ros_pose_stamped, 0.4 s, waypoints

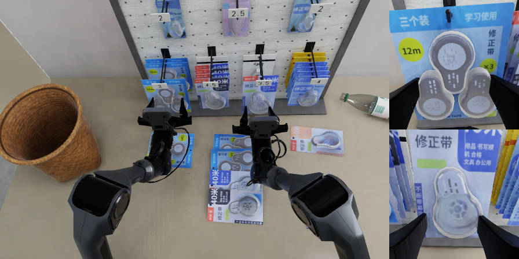R 513 -77 130, 99 5 -9, 5 -100 0, 66. L 510 204 178, 100 2 -8, 2 -100 0, 88. Camera 4 -2 927, 48 13 -87, 8 -99 -11
right_pose: {position: {x: 0.5129, y: -0.0774, z: 0.1298}, orientation: {x: -0.739, y: -0.018, z: -0.673, w: 0.019}}
right_gripper: {position: 0.0659}
left_pose: {position: {x: 0.5102, y: 0.2040, z: 0.1780}, orientation: {x: -0.734, y: -0.008, z: -0.679, w: 0.007}}
left_gripper: {position: 0.0881}

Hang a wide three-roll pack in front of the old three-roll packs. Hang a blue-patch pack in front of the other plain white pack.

right_pose: {position: {x: 0.5646, y: -0.0759, z: 0.1223}, orientation: {x: -0.714, y: -0.001, z: -0.700, w: 0.006}}
right_gripper: {position: 0.0247}
left_pose: {position: {x: 0.5457, y: 0.2050, z: 0.1695}, orientation: {x: -0.724, y: -0.017, z: -0.689, w: 0.015}}
left_gripper: {position: 0.0490}
